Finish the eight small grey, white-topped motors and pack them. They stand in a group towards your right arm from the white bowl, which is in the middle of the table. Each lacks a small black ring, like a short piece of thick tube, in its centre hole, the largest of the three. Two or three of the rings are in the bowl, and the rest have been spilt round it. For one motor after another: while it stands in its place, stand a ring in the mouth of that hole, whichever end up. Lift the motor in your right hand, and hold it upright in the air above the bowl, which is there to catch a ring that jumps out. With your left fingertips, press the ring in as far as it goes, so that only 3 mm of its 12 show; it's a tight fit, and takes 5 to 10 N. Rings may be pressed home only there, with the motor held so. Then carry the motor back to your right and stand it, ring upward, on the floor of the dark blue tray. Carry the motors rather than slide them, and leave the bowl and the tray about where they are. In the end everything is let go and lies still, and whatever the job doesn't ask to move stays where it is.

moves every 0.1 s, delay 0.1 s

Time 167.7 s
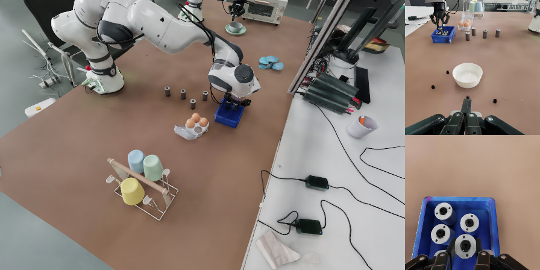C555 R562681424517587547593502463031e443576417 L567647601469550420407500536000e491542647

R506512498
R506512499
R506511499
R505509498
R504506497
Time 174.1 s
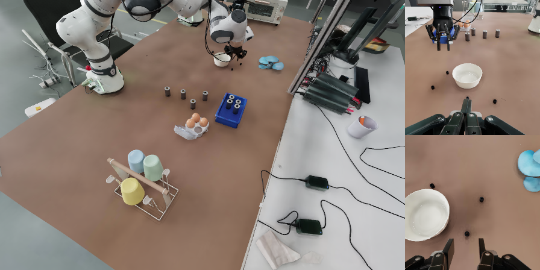C555 R567670518519586548593500463039e452567451 L566647601468550419407500536000e491542647

R509536517499504500500
R509543506499503500500
R509541498500503501500
R509536494500503501500
R509526494
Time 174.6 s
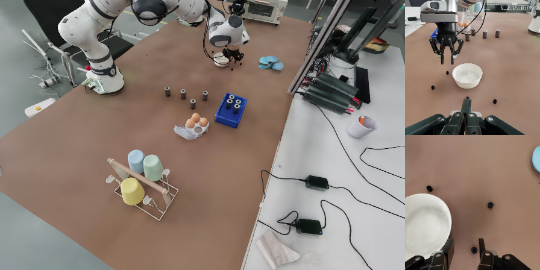C555 R567682526519586547592501461039e456573457 L566647601469550419407500536000e491542647

R509519495
R508511496
R507506497
R506503496
R506502496
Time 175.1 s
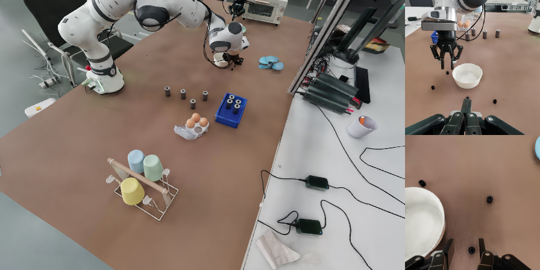C555 R568687526519586547592502460039e458577457 L566647601469550419407500536000e491542647

R505502496
R503502497
R503503497
R502503497
R502503497
R502503497
R502503497
R502503497
R502503497
R502502498
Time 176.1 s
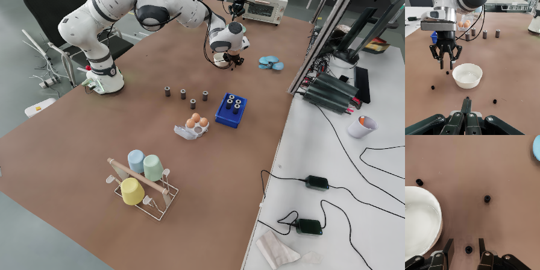C555 R568688525520586546592501460039e458578457 L566647601469550419407500536000e491542647

hold
hold
hold
hold
hold
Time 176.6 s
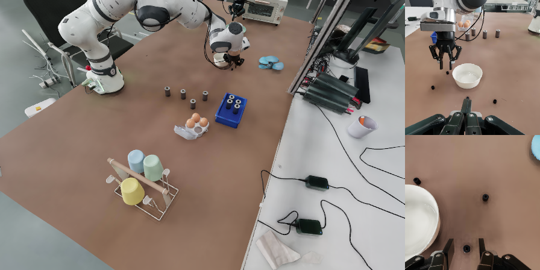C555 R569688524520587546592500460039e458578457 L566647601469550419407500536000e491542647

R500503501500500500490
R499507501500500500490
R500509501500500500491
R500510501
R500510500
R501507500
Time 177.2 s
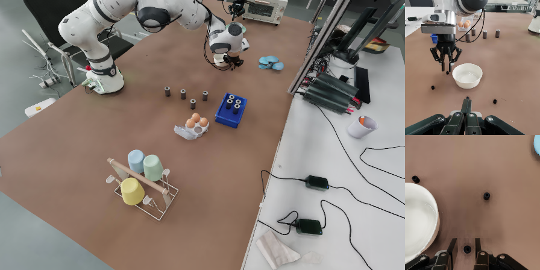C555 R569691525520587546591501460029e458579458 L566647601469550419407500536000e491542647

R501507500
R501507499
R501505499
R501503499
R500501500
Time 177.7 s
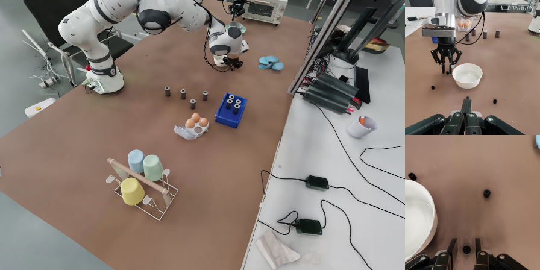C555 R569693525520587546591501459029e459581458 L566647601469550419407500536000e491542647

R500500500
hold
hold
R500500499499499499471
R500500499499499499471
R500500499500499499473
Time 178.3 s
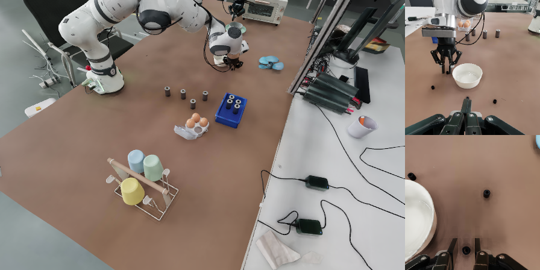C555 R569693525520586546591501459020e459581458 L566647601469550419407500536000e491542647

R499500499500500500489
R499500499500500500489
R499501499500500500489
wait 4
R496488497
R494476496
R494459496
R492444496
R485439490
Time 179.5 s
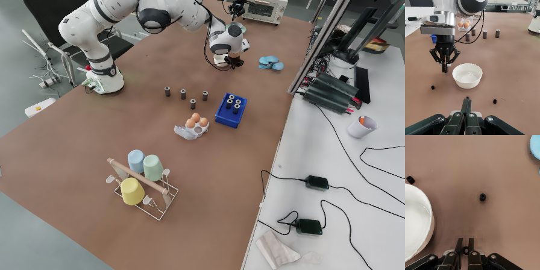C555 R571689525522586546591498459011e458579458 L566647601469550419407500536000e491542647

R476441483500500504490
R464454468500500504490
R455466457500500505490
R443480443500500505490
R435488434501500505490
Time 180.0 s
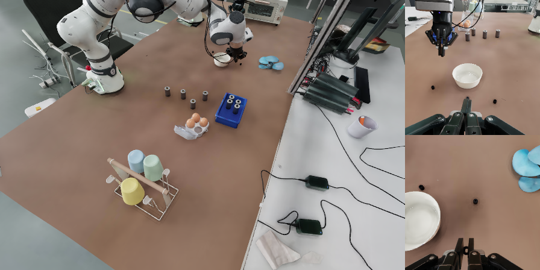C555 R569673516523586545591497459011e452567452 L566647601469550419407500536000e491542647

R430491428501500504490
R428491426
R427491426
R427491428
R430491431
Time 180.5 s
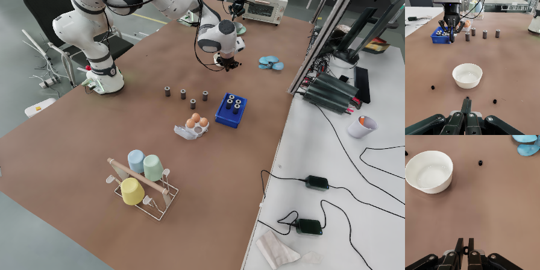C555 R552672488521586546591499460011e440555435 L566647601469550419407500536000e491542647

R432491435
R437492441
R440492446
R445493453
R449494459
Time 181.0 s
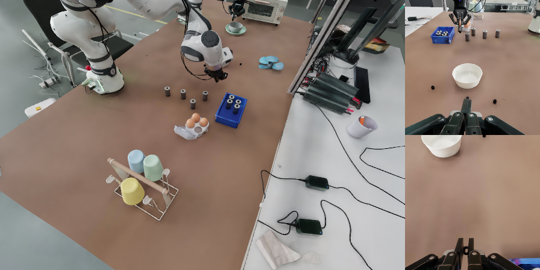C555 R535672461522586546591498459011e425548424 L566647601469550419407500536000e491542647

R455498467e469482497
R459502473e474486497
R467508485
R474513493
R481513501
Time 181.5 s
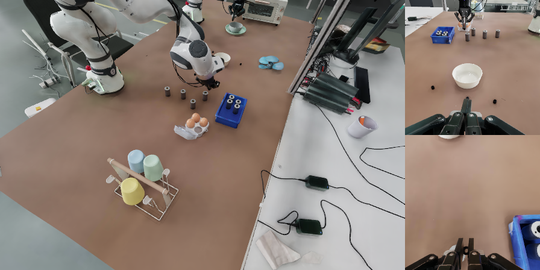C555 R524675447521586546591499459011e418545419 L566647601469550419407500536000e491542647

R486513503
R490510503
R492507503
R493505503
R493504503
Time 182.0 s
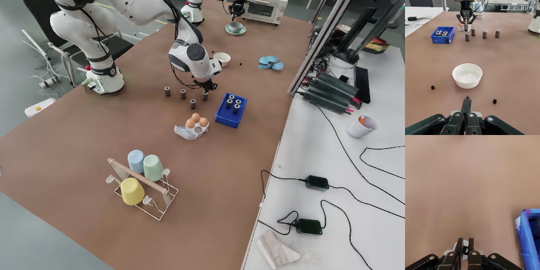C555 R522677448521586546591500459011e418546419 L566647601469550419407500536000e491542647

R493503503
R493503503
R494503502
R495502502
R495502502
R495502502
R495502501
R495502501
R495502501
R495502501
R495502501
R496501501
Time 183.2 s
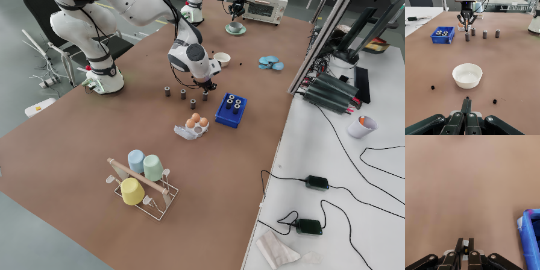C555 R521678448521586546591500459011e418546419 L566647601469550419407500536000e491542647

R497500501
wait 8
R499500499
R499501500
R499502500
R499503500
R499504500
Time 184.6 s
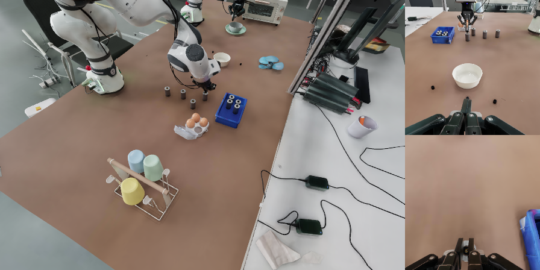C555 R521679449520586546591500459011e418546419 L566647601469550419407500536000e491542647

R499505499
R500505499
R500505500
R501504500
R501503500
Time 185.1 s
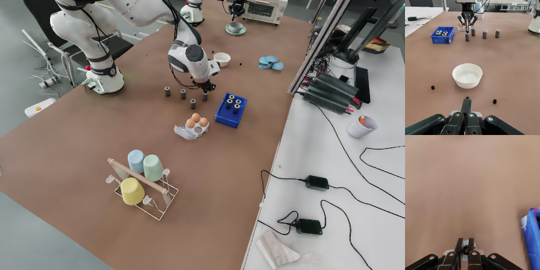C555 R520680449520587545591500459011e418546419 L566647601469550419407500536000e491542647

R501503500
R501503500
R501503500
R501502500
R501502500
R501502500
R501502500
R501502501
R501502501
R501502501
R501502501
R501502501
R501501501
R502501501
R502501501
R502501501
R502501501
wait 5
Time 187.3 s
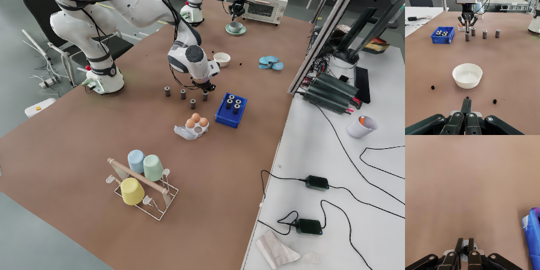C555 R520681449520587545591500459011e419546419 L566647601469550419407500536000e491542647

hold
hold
R501500499500499500539
R501500500500499500539
R501499500500500500539
R500499499500500500527
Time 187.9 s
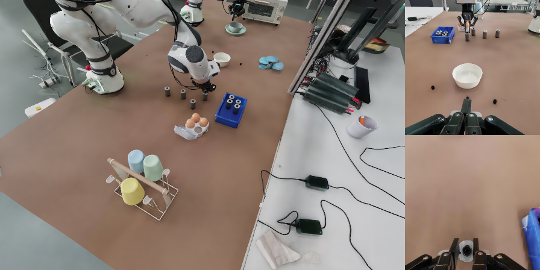C555 R520681449520587546591500459030e419547419 L566647601469550419407500536000e491542647

R500499499500500500514
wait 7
R499503499
R498507498
R498507498
R499509498
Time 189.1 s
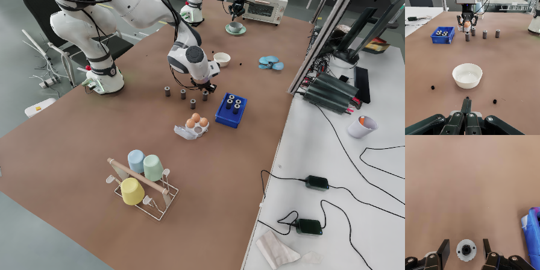C555 R520681448520587546591500459051e419547418 L566647601469550419407500536000e491542647

R499510498
R500509498
R501510498
R501510498
R502509499
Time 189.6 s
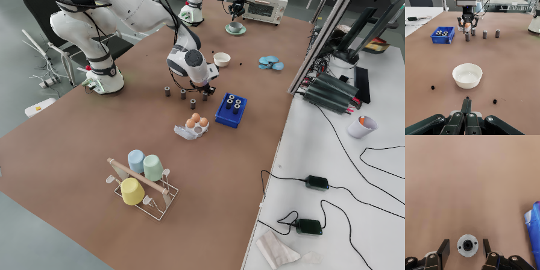C555 R519684447520587546591501460051e419548417 L566647601469550419407500536000e491542647

R502507500
R503504500
R503503500
R503502500
R502502501
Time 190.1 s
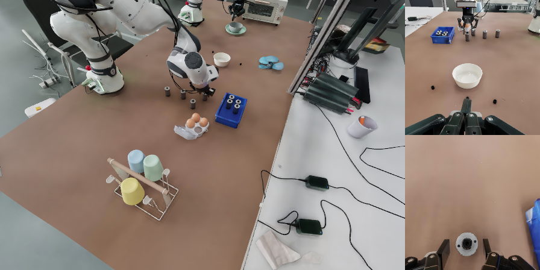C555 R519686447520586546591501460051e420550416 L566647601469550419407500536000e491542647

R502502501
R502502501
R502502500
R502502500
R502502500
R501502501
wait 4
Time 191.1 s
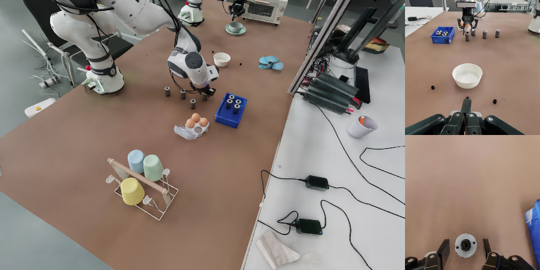C555 R520686447520587546591500460051e420550416 L566647601469550419407500536000e491542647

hold
R500500500500500500460
R500500500500500500460
R500500500500500500460
R500500500500500500468
R500500500500500500470
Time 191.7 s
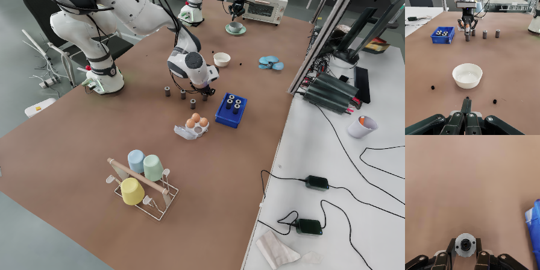C555 R520686447520587546591500460031e420550416 L566647601469550419407500536000e491542647

R500500500500500500470
R500500500500500500470
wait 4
R498490499
R496479499
R496462499
R494445499
R493436501
